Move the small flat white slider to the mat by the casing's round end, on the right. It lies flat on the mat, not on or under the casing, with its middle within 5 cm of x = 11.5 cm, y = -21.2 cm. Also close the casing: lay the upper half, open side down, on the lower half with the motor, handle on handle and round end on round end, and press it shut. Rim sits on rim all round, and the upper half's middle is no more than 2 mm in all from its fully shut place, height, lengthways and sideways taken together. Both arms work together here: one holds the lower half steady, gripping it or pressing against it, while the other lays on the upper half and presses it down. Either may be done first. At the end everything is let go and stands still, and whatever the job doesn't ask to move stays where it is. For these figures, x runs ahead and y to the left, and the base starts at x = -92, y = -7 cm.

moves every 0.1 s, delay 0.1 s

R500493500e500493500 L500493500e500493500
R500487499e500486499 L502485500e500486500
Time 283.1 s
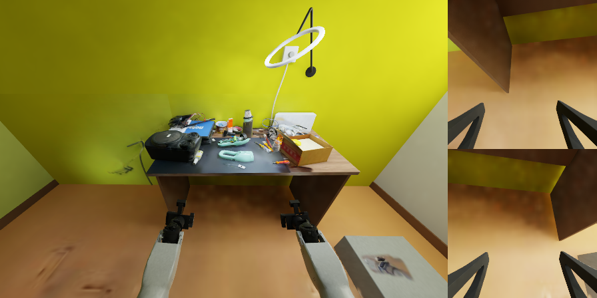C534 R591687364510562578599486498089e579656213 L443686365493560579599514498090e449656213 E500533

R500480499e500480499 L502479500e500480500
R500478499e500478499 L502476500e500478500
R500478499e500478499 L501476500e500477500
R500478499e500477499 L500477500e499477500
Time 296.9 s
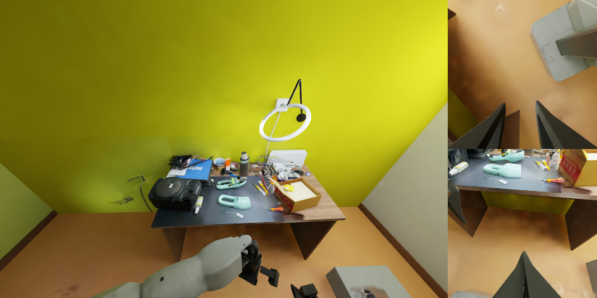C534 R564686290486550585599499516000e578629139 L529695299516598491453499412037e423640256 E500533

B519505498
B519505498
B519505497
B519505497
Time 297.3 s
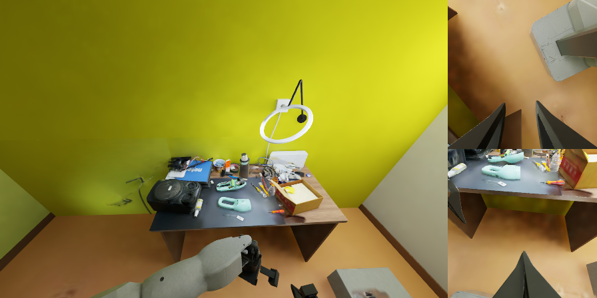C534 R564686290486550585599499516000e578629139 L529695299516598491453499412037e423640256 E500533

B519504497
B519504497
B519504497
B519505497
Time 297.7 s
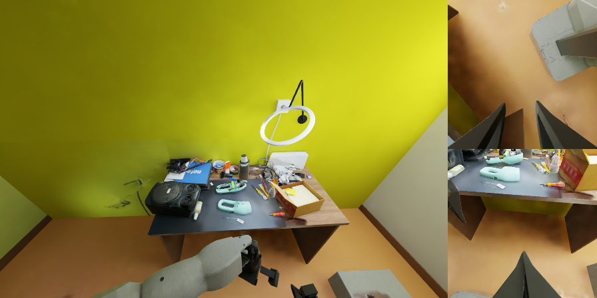C534 R564686290486550585599499516000e578629139 L529695299516598491453499412037e423640256 E500533

B519505498
B519505498
B519505497
B519504497
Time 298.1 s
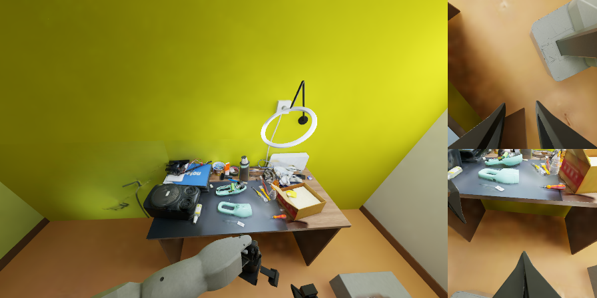C534 R564686290486550585599499516000e578629139 L529695299516598491453499412037e423640256 E500533

B519504497
B519504497
B519505497
B520505497
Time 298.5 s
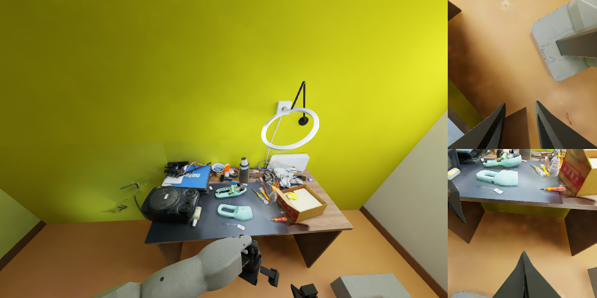C534 R564686290486550585599499516000e578629139 L529695299516598491453499412037e423640256 E500533

B520505498
B520505497
B519505497
B519505497
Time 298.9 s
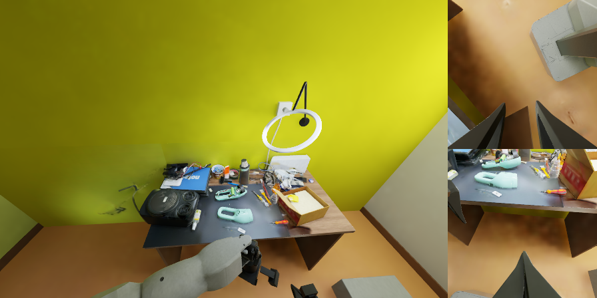C534 R564686290486550585599499516000e578629139 L529695299516598491453499412037e423640256 E500533

B519504497
B519504498
B519504498
B519505497
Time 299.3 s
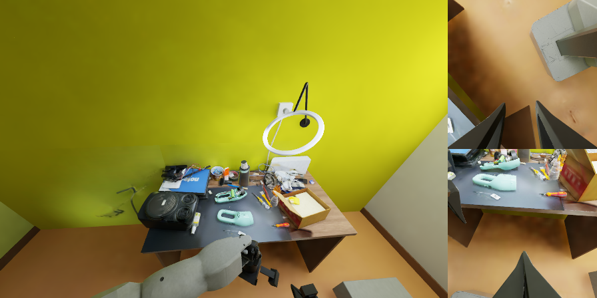C534 R564686290486550585599499516000e578629139 L529695299516598491453499412037e423640256 E500533

B519505497
B519505497
B519505497
B519504497
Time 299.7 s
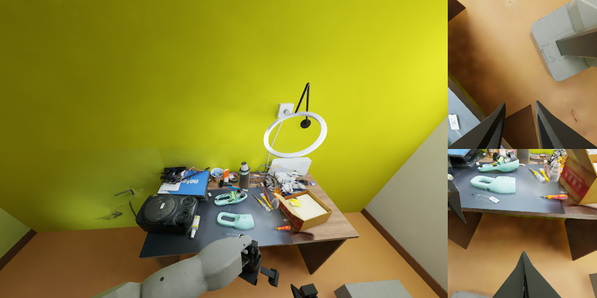C534 R564686290486550585599499516000e578629139 L529695299516598491453499412037e423640256 E500533

B519504497
B519504497
B519505497
B519505498
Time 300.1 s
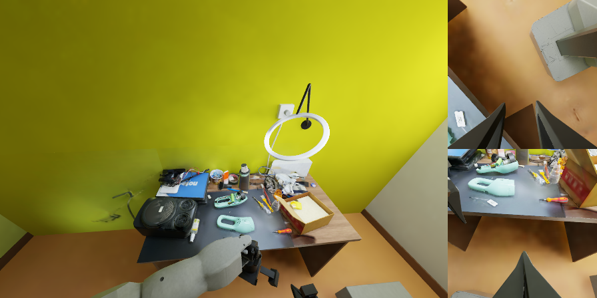C534 R564686290486550585599499516000e578629139 L529695299516598491453499412037e423640256 E500533

B519505498
B519505497
B519505497
B519504497
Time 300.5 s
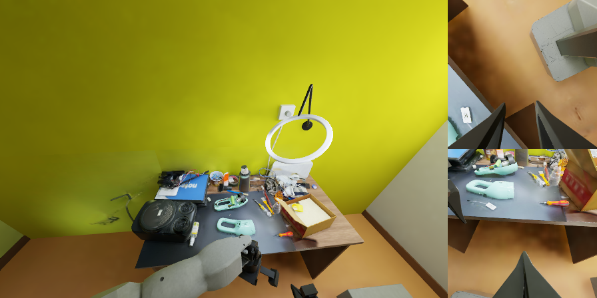C534 R564686290486550585599499516000e578629139 L529695299516598491453499412037e423640256 E500533

B519504497
B519504497
B519505498
B519505498
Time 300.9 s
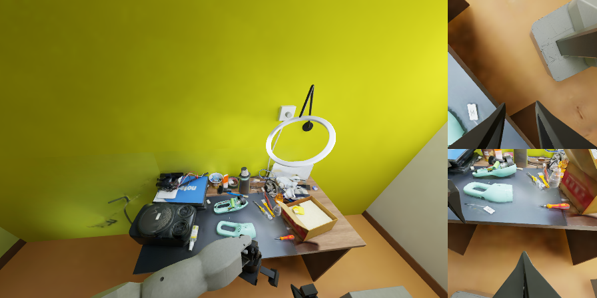C534 R564686290486550585599499516000e578629139 L529695299516598491453499412037e423640256 E500533

B519505497
B519505497
B519505497
B519505497
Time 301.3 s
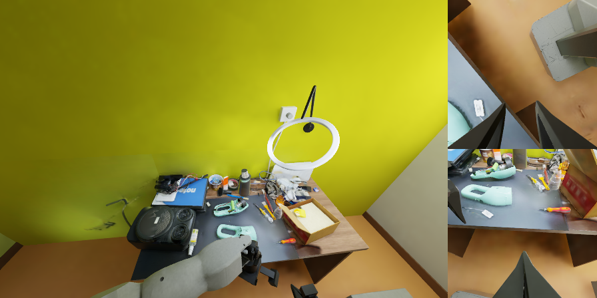C534 R564686290486550585599499516000e578629139 L529695299516598491453499412037e423640256 E500533

B519504497
B519504497
B520504497
B519505497
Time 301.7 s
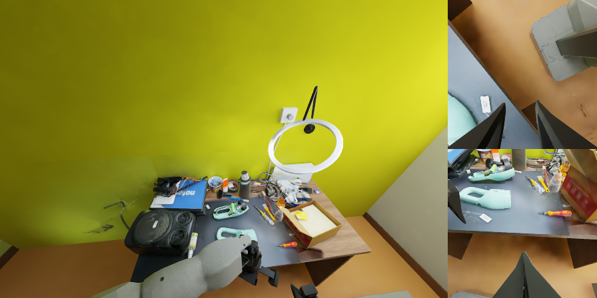C534 R564686290486550585599499516000e578629139 L529695299516598491453499412037e423640256 E500533

B519505497
B519505498
B519505498
B519504498
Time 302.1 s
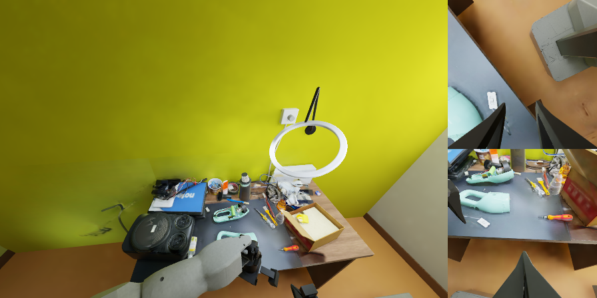C534 R564686290486550585599499516000e578629139 L529695299516598491453499412037e423640256 E500533

B519504497
B519504497
B519505497
B519505497
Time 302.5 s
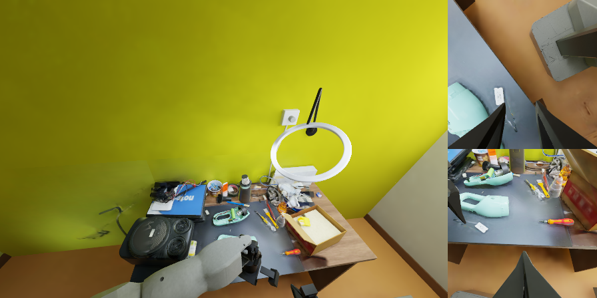C534 R564686290486550585599499516000e578629139 L529695299516598491453499412037e423640256 E500533

B519505497
B519505497
B519505497
B519505498
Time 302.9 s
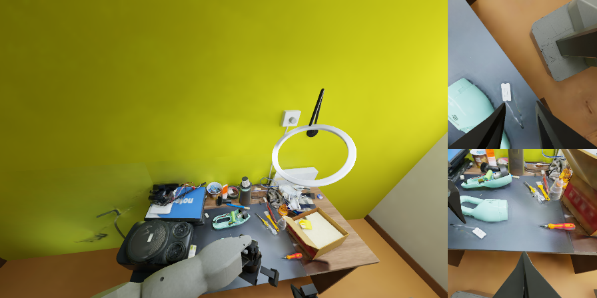C534 R564686290486550585599499516000e578629139 L529695299516598491453499412037e423640256 E500533

B519504498
B519504497
B519504497
B519505497
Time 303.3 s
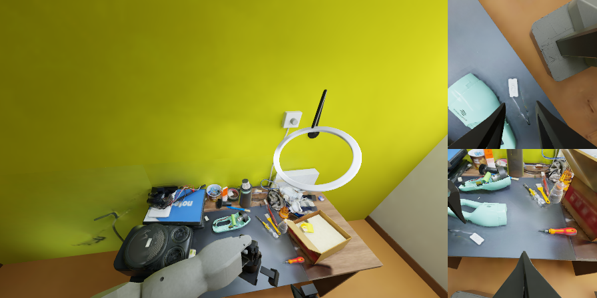C534 R564686290486550585599499516000e578629139 L529695299516598491453499412037e423640256 E500533

B519505497
B514504498
B510503499
B505502500
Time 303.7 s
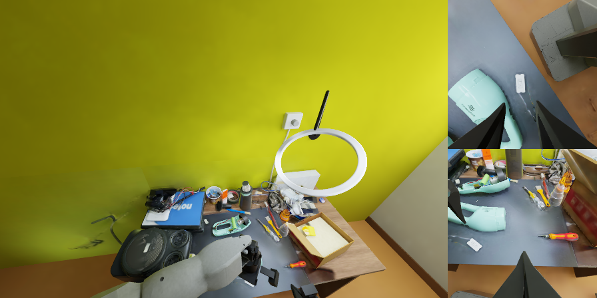C534 R564686290486550585599499516000e579629139 L529695299516598491453499412037e423640256 E500533

hold
hold
hold
L500514500500498500500
L500527500500496500500
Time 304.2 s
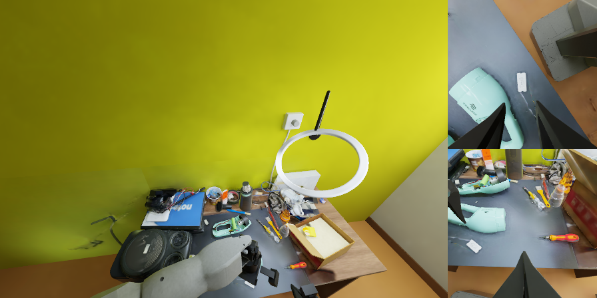C534 R564686290486550585599499516000e578629139 L529696300516598492453500412037e424640255 E500533

L500530498500496501500
L500526492499497501500
L502520495
L502516497
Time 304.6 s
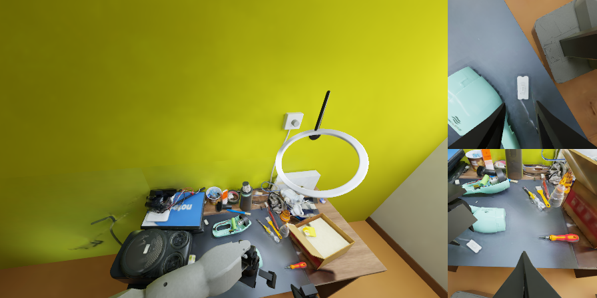C534 R564686290486550585599499516000e578629139 L528708300515599492457500410037e426643251 E500533

L501512499e507506489
L501509499e507505489
L502509496
L502508495
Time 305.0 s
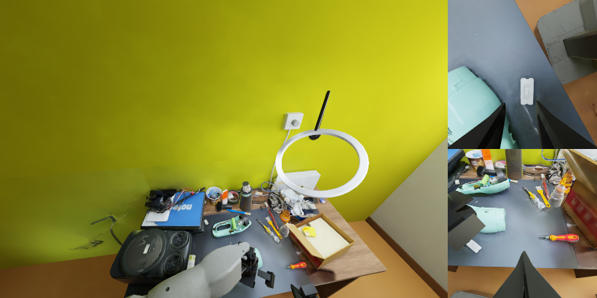C534 R564686290486550585599499516000e578629139 L528711301515599493458500409037e428645249 E500533

L501507497
L501507499
L501507499
L501504498
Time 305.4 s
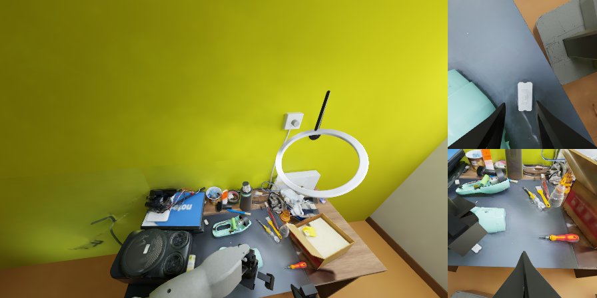C534 R564686290486550585599499516000e578629139 L528714301515599493458500409037e428645248 E500533

L502501498
L502499498
L502499498
L501499498
L501499499
L501499499
L501499499
L501499498
L501499499
L501499499
L501499499
L501499499
L501499498
L501502497
L502504496
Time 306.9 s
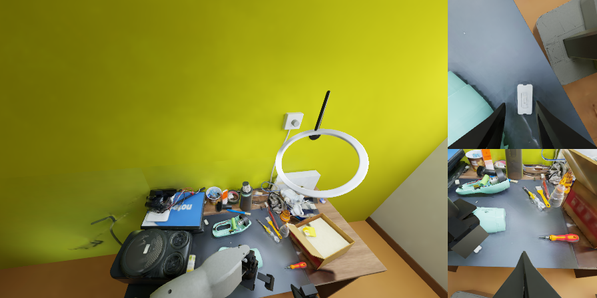C534 R564686290486550585599499516000e578629139 L528715300515599493458500409037e429646248 E500533

L501503497
L501503496
L501504497
L501503498
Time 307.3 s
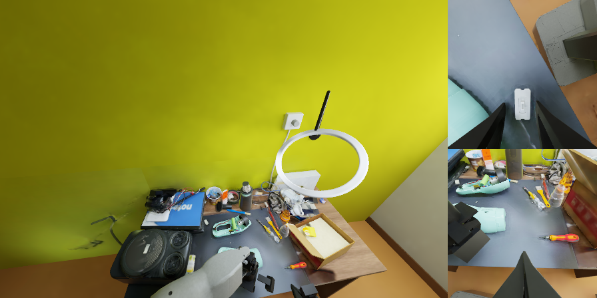C534 R564686290486550585599499516000e578629139 L528717299515599493458500409037e429646247 E500533

L501501498499500500495
L501500498499500500495
L500500498499500500492
L500500497500500500492
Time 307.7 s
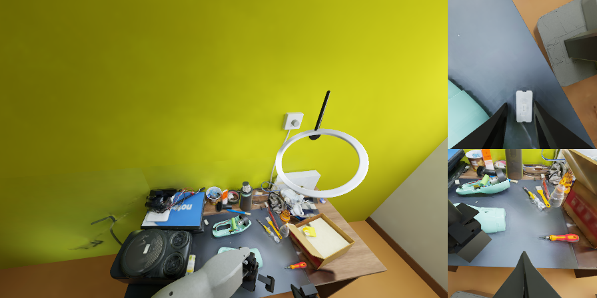C534 R564686290486550585599499516000e578629139 L529717300515599494458501409030e429646247 E500533

L500500497500500500492
L500500497499500500492
L499500497499500500492
L499500497499500501492
